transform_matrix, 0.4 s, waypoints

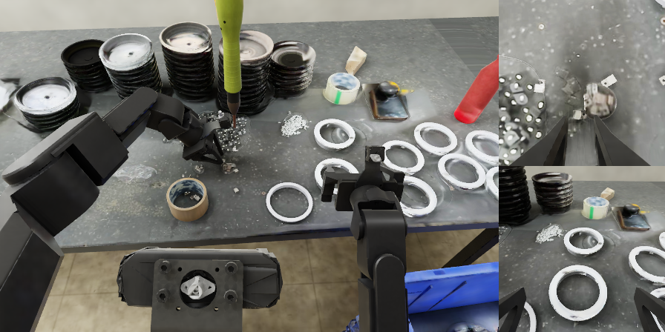R 449 -231 132, 94 -1 -33, 0 -100 3, 99. L 571 61 22, 2 -57 -82, -100 -3 0, 24. Camera 22 -28 665, 63 1 -78, 3 -100 0
right matrix: 0.328 0.001 0.945 0.449 0.029 -1.000 -0.009 -0.231 0.944 0.031 -0.328 0.132; gripper: 0.099
left matrix: 0.025 -0.999 0.023 0.571 -0.819 -0.034 -0.573 0.061 0.574 -0.005 -0.819 0.022; gripper: 0.024

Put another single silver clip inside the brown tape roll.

left matrix: 0.026 -0.999 0.024 0.572 -0.819 -0.035 -0.573 0.061 0.573 -0.005 -0.819 0.010
